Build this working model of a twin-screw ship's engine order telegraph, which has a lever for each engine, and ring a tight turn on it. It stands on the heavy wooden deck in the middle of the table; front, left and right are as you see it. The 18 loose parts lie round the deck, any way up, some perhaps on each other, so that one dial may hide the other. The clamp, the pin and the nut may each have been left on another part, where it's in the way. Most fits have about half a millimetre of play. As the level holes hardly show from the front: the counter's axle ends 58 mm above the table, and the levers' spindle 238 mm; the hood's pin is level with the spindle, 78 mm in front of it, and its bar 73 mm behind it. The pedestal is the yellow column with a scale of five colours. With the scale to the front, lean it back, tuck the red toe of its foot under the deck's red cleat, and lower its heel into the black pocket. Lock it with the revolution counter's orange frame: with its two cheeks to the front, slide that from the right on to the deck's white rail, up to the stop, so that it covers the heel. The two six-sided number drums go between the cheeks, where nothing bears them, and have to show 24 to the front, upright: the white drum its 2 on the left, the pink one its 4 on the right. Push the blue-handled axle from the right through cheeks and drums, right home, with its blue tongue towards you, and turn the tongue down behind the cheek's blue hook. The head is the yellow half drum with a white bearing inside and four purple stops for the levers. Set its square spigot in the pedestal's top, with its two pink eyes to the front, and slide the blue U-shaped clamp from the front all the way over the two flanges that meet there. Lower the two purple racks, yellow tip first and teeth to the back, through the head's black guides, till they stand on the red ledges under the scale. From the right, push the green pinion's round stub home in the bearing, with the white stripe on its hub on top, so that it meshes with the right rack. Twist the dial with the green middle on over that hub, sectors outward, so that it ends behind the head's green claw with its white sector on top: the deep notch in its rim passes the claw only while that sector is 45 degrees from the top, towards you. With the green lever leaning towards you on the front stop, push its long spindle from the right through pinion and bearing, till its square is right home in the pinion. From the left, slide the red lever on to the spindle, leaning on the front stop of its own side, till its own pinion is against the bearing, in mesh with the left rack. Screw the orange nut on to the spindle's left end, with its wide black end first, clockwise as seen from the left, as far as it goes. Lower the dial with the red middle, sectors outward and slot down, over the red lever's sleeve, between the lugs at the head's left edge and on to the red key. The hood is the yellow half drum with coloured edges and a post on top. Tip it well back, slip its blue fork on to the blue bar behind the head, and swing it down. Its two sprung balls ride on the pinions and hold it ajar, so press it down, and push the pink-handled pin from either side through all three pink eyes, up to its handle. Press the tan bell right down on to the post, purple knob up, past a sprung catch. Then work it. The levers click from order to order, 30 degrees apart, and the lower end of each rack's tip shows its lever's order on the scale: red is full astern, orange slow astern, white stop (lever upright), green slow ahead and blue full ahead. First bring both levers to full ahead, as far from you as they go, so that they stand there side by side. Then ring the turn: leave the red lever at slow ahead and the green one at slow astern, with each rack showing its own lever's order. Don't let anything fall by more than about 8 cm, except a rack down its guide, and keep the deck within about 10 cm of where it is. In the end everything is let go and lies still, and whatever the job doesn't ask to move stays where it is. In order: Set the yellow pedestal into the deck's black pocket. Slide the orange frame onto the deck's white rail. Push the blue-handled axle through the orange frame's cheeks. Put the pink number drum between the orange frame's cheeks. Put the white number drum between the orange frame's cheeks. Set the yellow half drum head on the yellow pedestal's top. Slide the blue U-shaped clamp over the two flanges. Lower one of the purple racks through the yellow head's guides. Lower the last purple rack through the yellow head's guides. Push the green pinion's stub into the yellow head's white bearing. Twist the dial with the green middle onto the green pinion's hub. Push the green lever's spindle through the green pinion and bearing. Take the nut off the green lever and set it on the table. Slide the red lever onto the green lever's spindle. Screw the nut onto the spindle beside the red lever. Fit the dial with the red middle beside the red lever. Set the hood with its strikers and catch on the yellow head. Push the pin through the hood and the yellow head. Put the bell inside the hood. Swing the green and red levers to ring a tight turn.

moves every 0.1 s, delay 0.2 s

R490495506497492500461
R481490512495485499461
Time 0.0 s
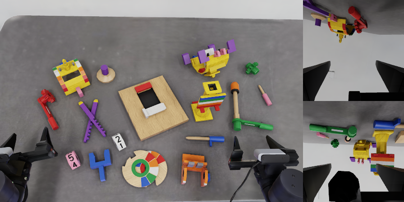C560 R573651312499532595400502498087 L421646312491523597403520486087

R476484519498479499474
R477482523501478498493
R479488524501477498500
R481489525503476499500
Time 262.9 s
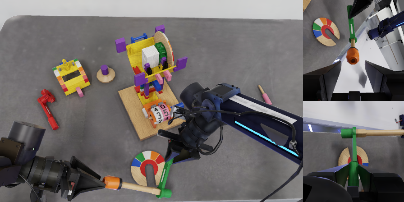C560 R514656294452579463413451510018 L473641279586550494540424448044

L500500500519511499500
L500500500538522497500
L500500500551530496500
L500500500555532496500
L500499500556532496500
L500499501557532495500
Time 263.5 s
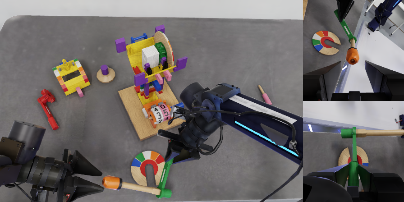C560 R514656294452579463413451510018 L474641279586550493520453414044

L500499501557532495500
L500500501558533495500
L500500502558533496500
L500500502558532496500
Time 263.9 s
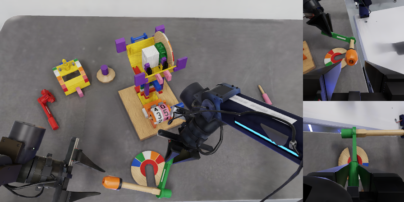C560 R514656294452579463413451510018 L474641278587549492481517403044

L500499502558532495500
L500499503559533495500
L500499503559533495500
L501498503559533495500
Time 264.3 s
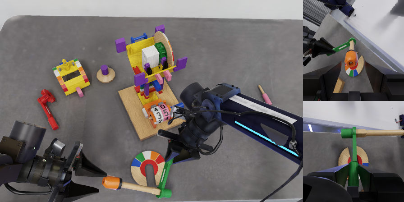C560 R514656294452579463413451510018 L474641278586550491453571448044

L501497503559532495500
L501498503559533495500
L501498504560533495500
L500498504560533495500
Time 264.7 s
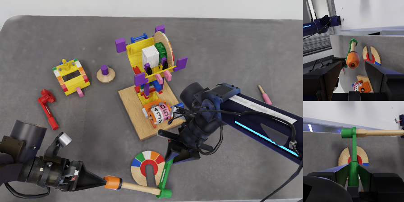C560 R514656294452579463413451509018 L474641278586550490451586512044

L500498504560533495500
L501498503560533495500
L501498503559532495500
L500498503559532495500
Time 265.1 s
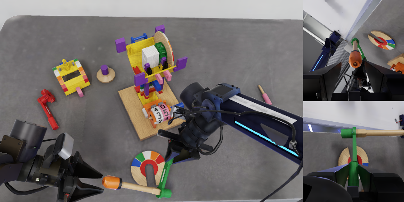C560 R514656294452579463413451509018 L474641277586551491480549585044

L500499504560532495500
L500499503559533496500
L500500503559532496500
L500500502558532496500
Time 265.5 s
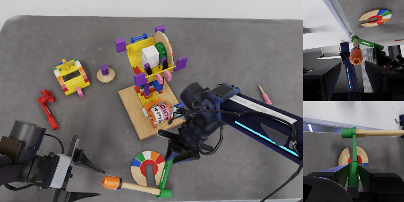C560 R514656294452579463413451509018 L474641278586551492519484597044

L501499502558533496500
L500500501558533496500
L502501501544525497500
L504502501530517498500
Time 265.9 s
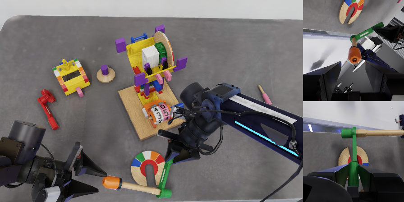C560 R514656294452579463413451509018 L473641278586551493547428550044

L505503501522512499500
L505503502520510499500
L505503502519510499500
L505503503519510499500
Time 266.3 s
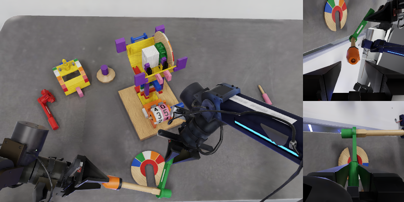C560 R514656294452579463413451509018 L475641278586550492551415510044

L505503502519510499500
L505504502519510499500
L505504502519509499500
L505503503519509499500
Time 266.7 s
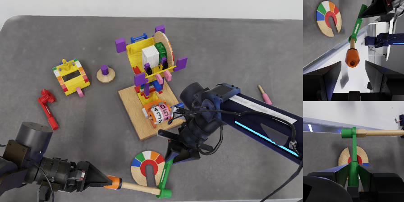C560 R514656294452579463413451509018 L477642278586550492549414486044

L505503503519509499500
L506503503519510499500
L506503502513506500500
L507504502508503500500
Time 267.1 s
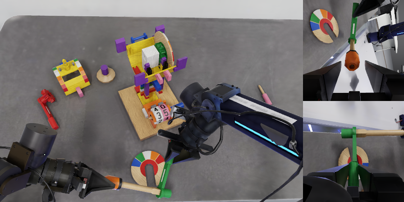C560 R514656294452579463413451509018 L479644278586550492544418463044

L507504502504500500500
L504502503
L502500504
L501500503502500500460
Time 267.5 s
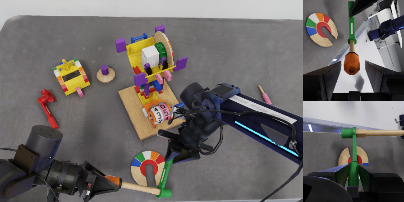C560 R514656294452579463413451509018 L481645278586550492542421455044

L500500502502500501460
L500500502502500500471
L501499502502500500474
L501499502502500500474
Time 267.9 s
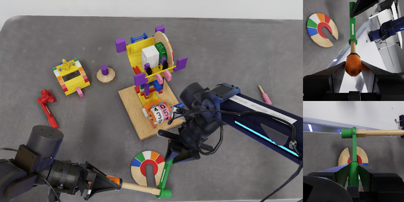C560 R513656294451579463413451509018 L481645278586550492542421456027

L500499501501500500474
hold
hold
hold
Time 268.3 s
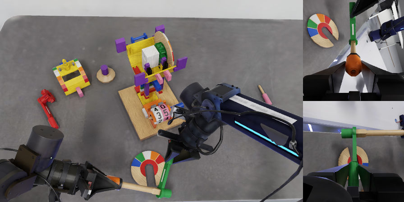C560 R514656294452579463413451509018 L481646278586551493542421455027

hold
L499499501494496500490
L498498501487492501490
L499498500472484502490
L500499499461478503490
L500499499455474503490
L500500499453473504490
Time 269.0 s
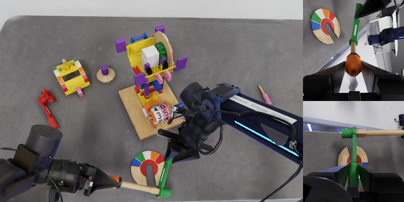C560 R513656294451579464413451510018 L480645278586551494549416478027

L500500499453473504490
L500501499453473504490
L500501499453473504490
L500501499453473504490
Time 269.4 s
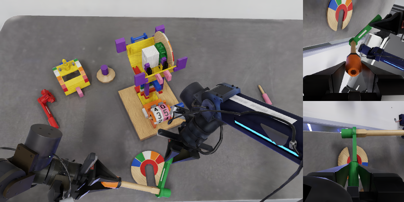C560 R513656294451579464413451510018 L480645278586551494549423540027

L499500499462479503490
L498500499471484502490
L499500498467482503490
L499501498460477503490
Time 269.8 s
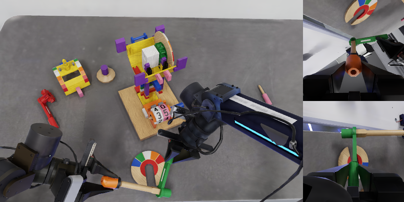C560 R513656294452580464413451509018 L480644278585551494533456584027

L500501498454474504490
L500501499453474504490
L500502499453474504490
L500501498453474504490
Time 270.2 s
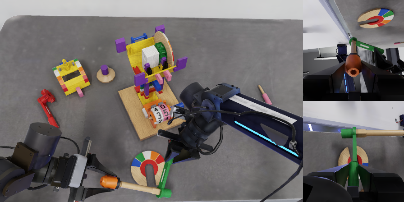C560 R513656294452580463413451509018 L480644278585552493507501600027

L500501498453473503490
L499501498453473503490
L499500498462479503490
L498500498471485502490
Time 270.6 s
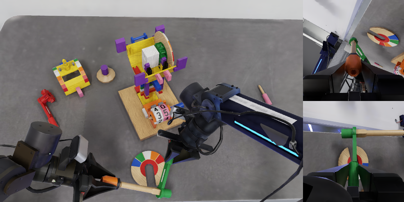C560 R513656294452579463413451509018 L480644279585552493474554580027

L498500497468483502490
L499501497460478503490
L500501497455475503490
L500501497454474503490
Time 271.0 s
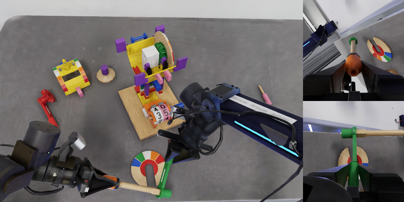C560 R513656294452579463413451509018 L480644279585552493456579544027

L500501497453474503490
L500501497453474503490
L500501497453475503490
L501501497453475503490
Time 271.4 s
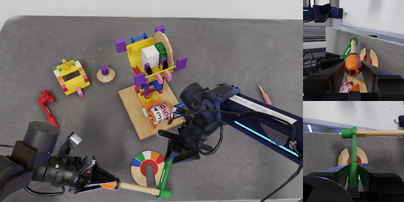C560 R513656293451579463413451509018 L480644279586551493448584481027

L500500497462480502490
L499498497472485501490
L499498497469483501490
L500499497461478502490
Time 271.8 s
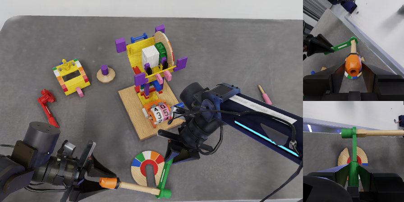C560 R513656294451579463413451509018 L480644279585551493457561434027

L501499497455475502490
L501499497454475502490
L501499497454475502490
L501499497454474502490
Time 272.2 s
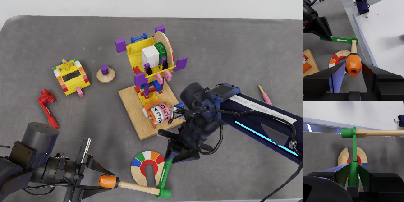C560 R513656294451579463414451510018 L479644279586551494482518403027

L501499497453474502490
L502499497453474502490
L502499498469484501490
L501499498486493500490
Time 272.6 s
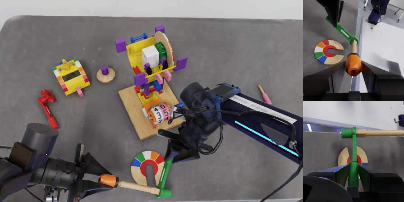C560 R513656294451579463414451510018 L479644279586551494515464408027

L501498498496499499490
L501498498
L501498498
L501498498
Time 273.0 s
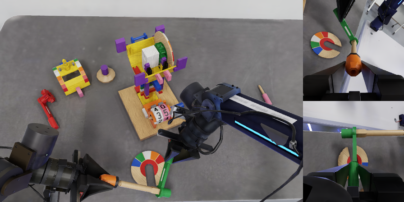C560 R513656294451579464413451509018 L479645279585552494525449418027

L501498498
L501498498
L501498498
L501499499
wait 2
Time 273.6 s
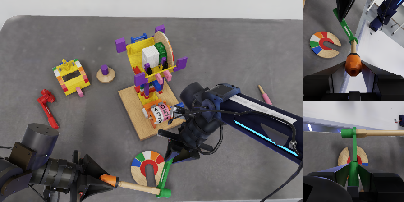C560 R513656294451579463413451509018 L479644279586551493525448418027

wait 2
L495496500
L490493501
L486492501
L485493500
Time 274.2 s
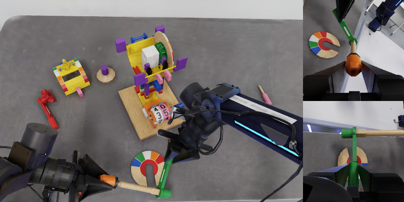C560 R513656294451579463414450509018 L478643279586550493524447419027

L484494499
L484495498
L489498498
R498497498 L493504497499500503490
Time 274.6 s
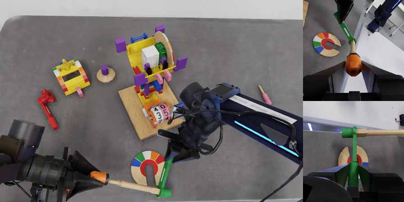C560 R514657294452580464413452509018 L473639280587548494523447418027

R508493508502502504490 L495512502498500509490
R519488517506504505490 L494517508497499515490
R527486524510504504490 L492522511497499519490
R526487525514504505490 L490525513497499523490
